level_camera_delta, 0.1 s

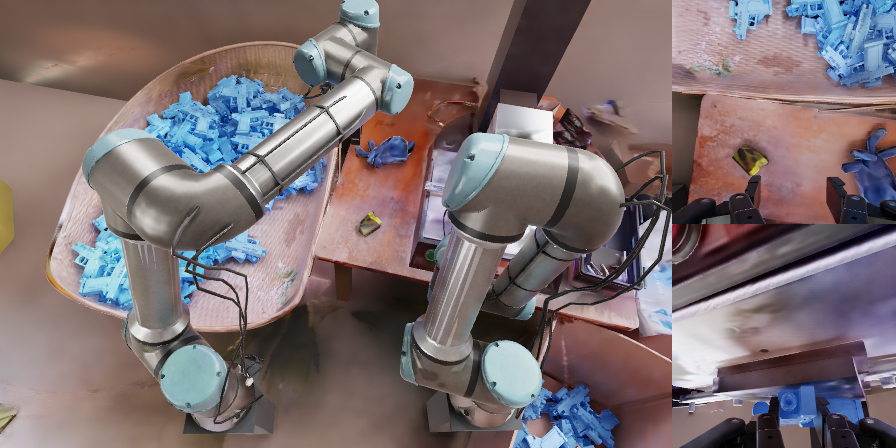R 390 861 598, 54 46 71, -78 -4 62, 31. L 35 701 729, 1 100 0, 14 0 99, 57. Camera 1461, -2 84 54, 100 3 0

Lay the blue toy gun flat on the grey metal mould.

R499501499500500500521 L500500500500500500501
